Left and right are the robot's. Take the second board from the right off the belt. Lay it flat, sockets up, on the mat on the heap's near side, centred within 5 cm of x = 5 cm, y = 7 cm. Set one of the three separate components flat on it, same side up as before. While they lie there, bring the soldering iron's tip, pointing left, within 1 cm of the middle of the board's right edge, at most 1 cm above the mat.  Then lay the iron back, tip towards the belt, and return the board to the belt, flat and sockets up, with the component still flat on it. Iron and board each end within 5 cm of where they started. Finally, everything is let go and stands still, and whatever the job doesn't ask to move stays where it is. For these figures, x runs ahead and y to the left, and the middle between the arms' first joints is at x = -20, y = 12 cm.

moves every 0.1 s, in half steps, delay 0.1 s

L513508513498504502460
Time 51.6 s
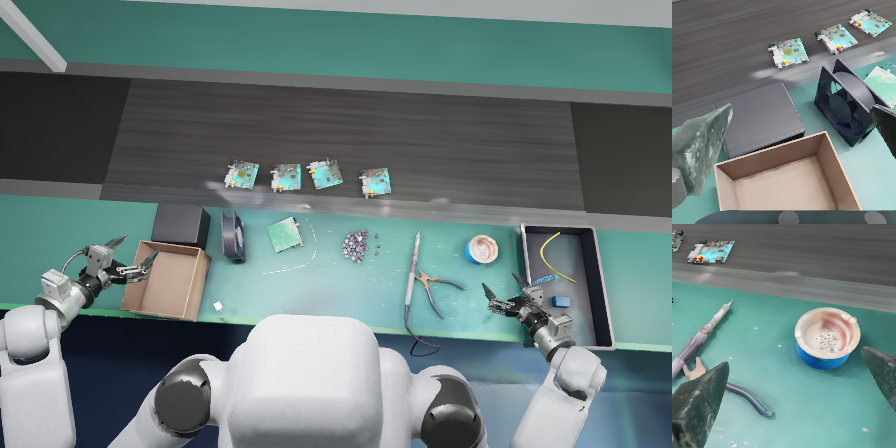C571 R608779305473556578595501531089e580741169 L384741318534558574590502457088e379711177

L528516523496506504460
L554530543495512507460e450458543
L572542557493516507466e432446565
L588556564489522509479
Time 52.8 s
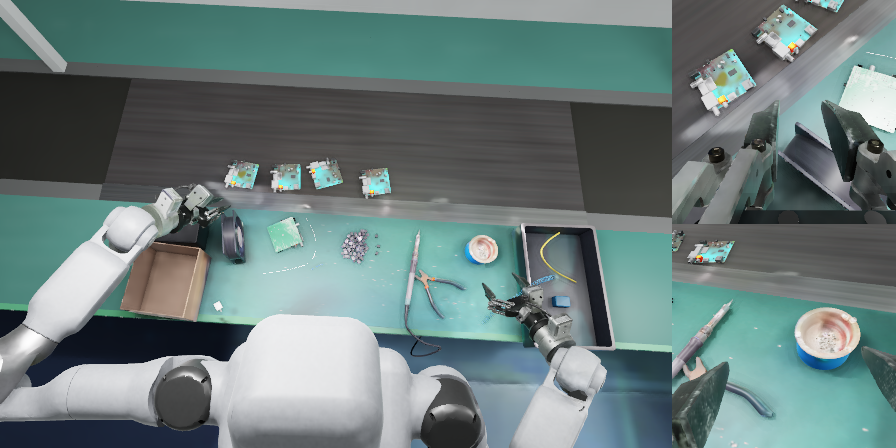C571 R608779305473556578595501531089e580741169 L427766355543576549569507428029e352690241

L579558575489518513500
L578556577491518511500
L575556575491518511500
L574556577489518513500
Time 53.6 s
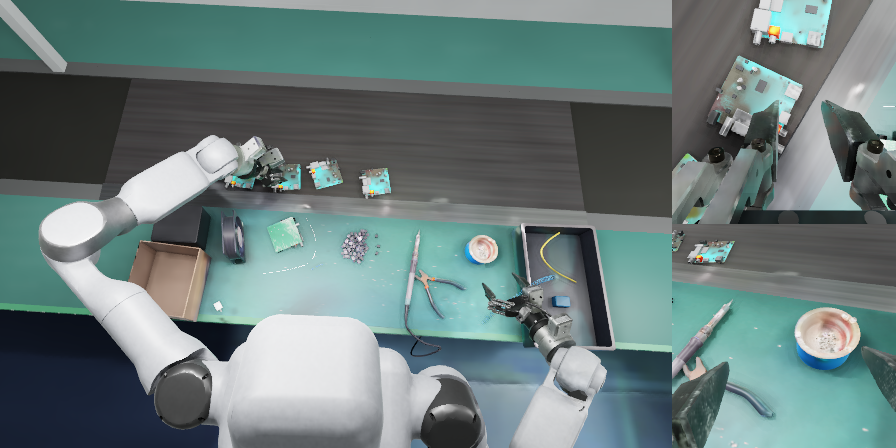C571 R608779305473556578595501531089e580741169 L463788385541588524544504410029e382683302

L572554586491516513500
L564550584493514513500
L558546583495512511500
L536534563495508509500
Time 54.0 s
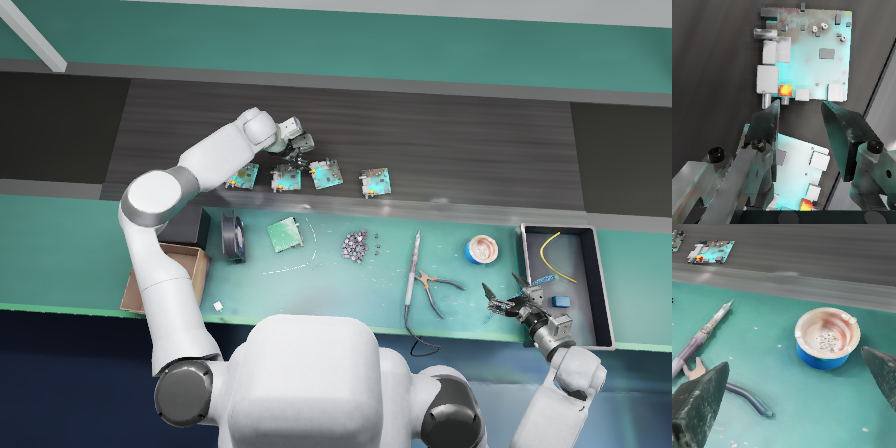C571 R608779305473556578595501531089e580741169 L481798399537592513530501405029e410689319

L519524548499504506500
L499510530
L495504513
L494502503
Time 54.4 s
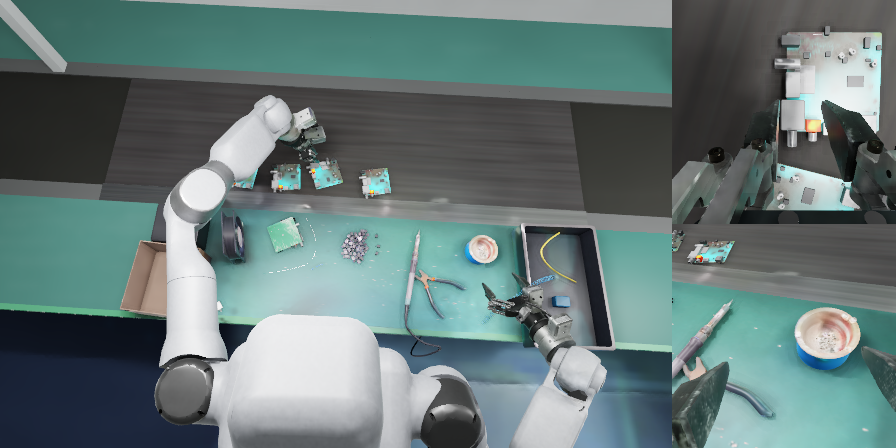C571 R608779305473556578595501531089e580741169 L485802406534593510527500404029e426696323

L498502500
hold
L506522503
L515542505
L522560504
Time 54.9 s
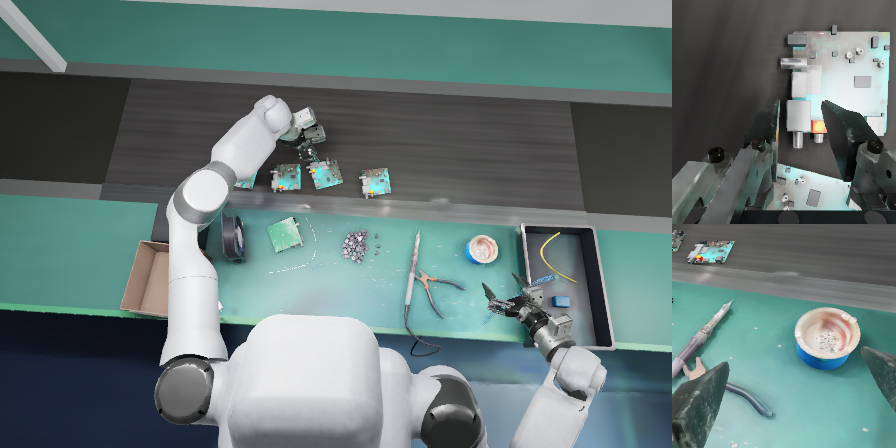C571 R608779305473556578595501531089e580741169 L486804407534593510527501404029e428698323

L519562506
L509540507
L501522506
L501516508
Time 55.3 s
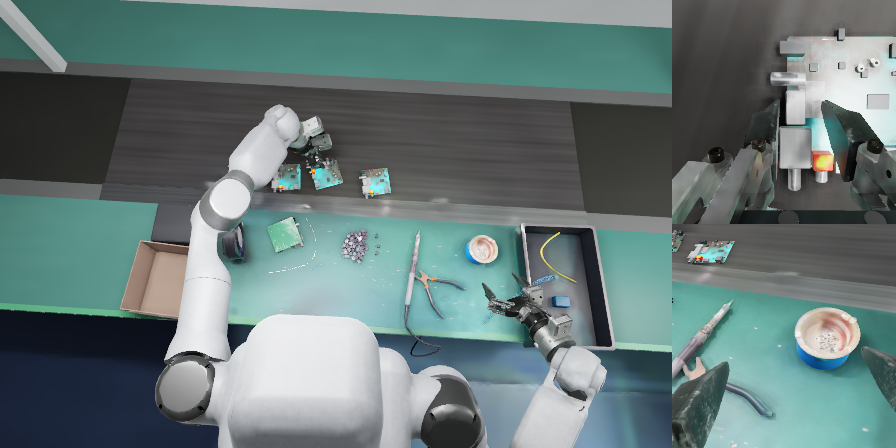C571 R608779305473556578595501531089e580741169 L490814408534593510527500404029e437707323

L504512502500500500472
L502506500500500500472
L498500502500500500481
L500500502500500500486
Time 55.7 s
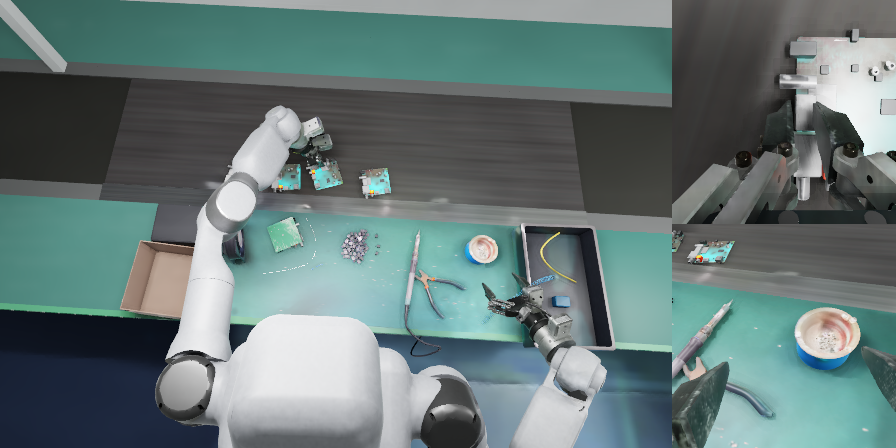C571 R608779305473556578595501531089e580741169 L490816408534593510527500404015e439709322

L500500502500500502486
L502498500500500500486
L500480504
L501462508
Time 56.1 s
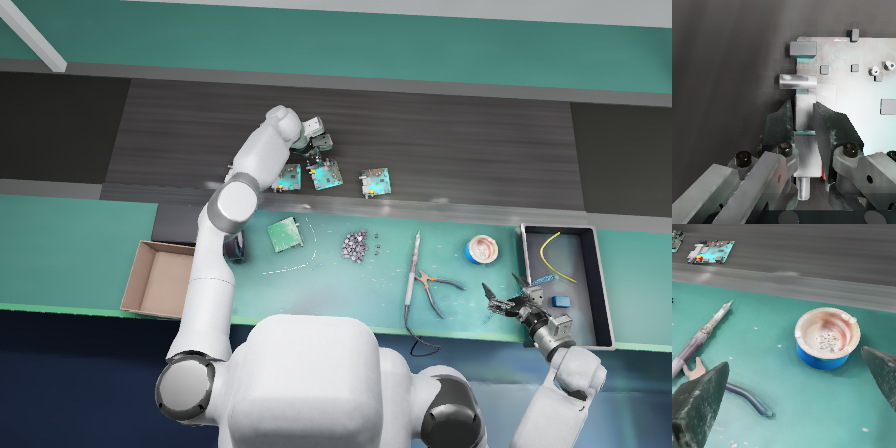C571 R608779305473556578595501531089e580741169 L490816408534594509527500404015e439709322

L499448510
L502448504
L502468500
L504488500
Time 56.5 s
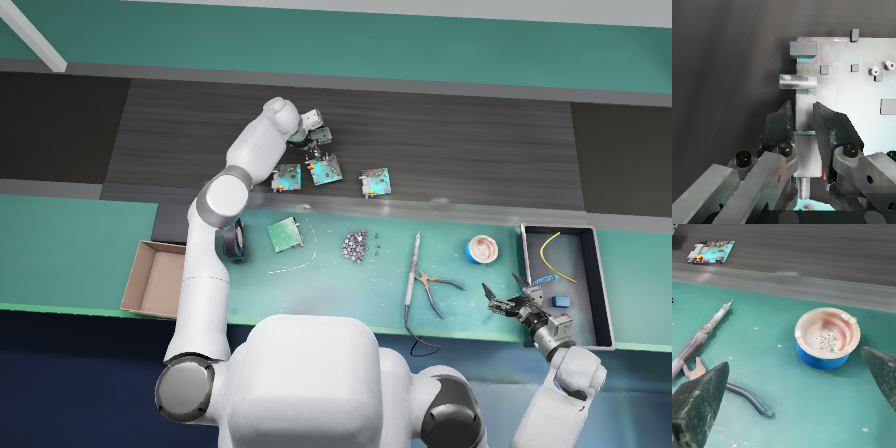C571 R608779305473556578595501531089e580741169 L490807409534594510527500404015e436703323

hold
hold
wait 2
L502494484500494500490
L505490465500486500490
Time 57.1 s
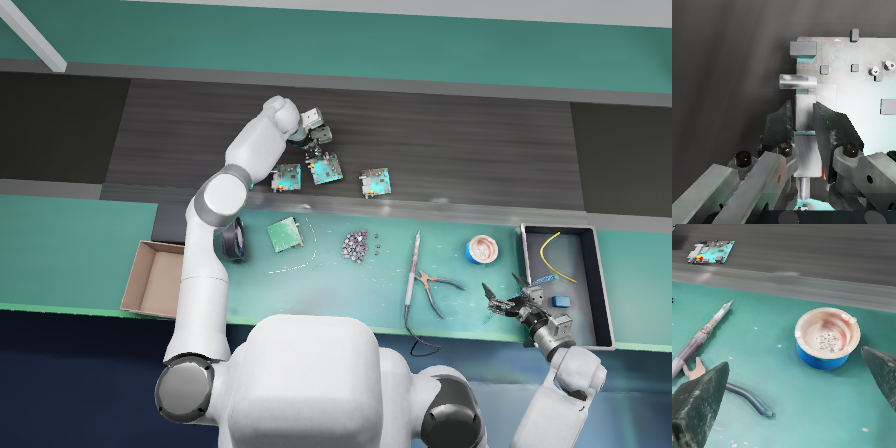C571 R608779305473556578595501531089e580741169 L490807409534594510528501404015e433701323

L511482425498480500490
L520480394498474498490
L528482367498472498490
L531488358498470498490e411478470
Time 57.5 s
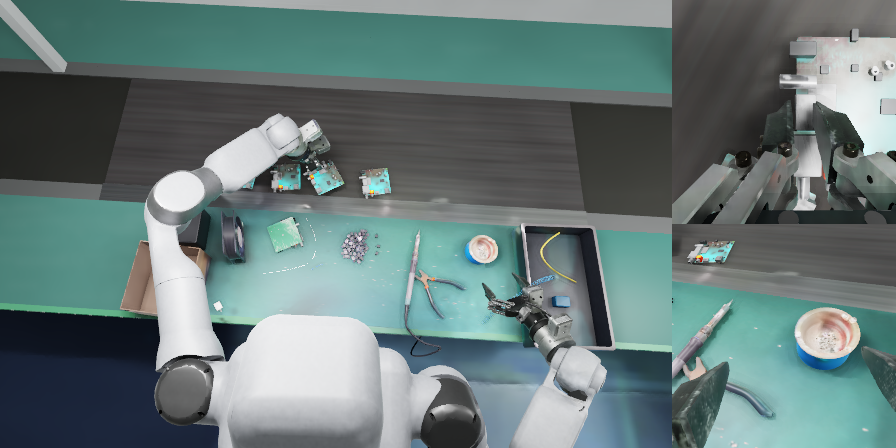C571 R608779305473556578595501531089e580741169 L488804397529594518548502412015e414694321

L534492354498470496490e435480474
L519498358498470500490
L515502360498470500490
L523500361500470498490e479498490
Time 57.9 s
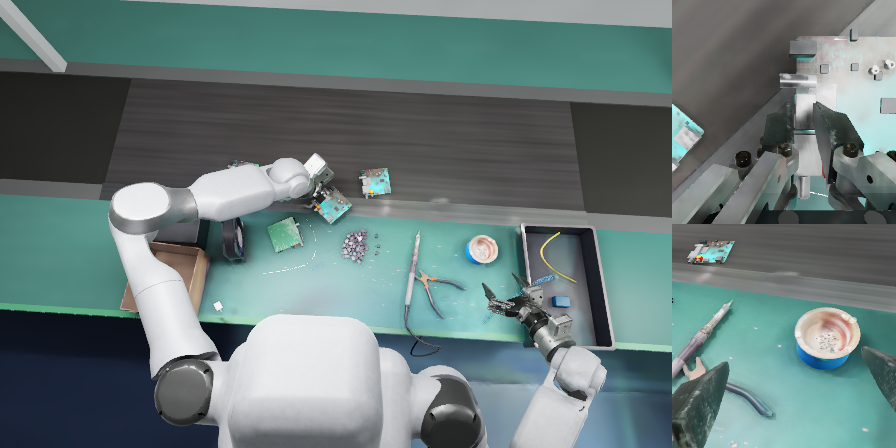C571 R608779305473556578595501531089e580741169 L491803374525594525568501426015e401692316

L523498361500468498490e498486500
L511498362498468502490
L513500362498470500490
L517502362498468498490
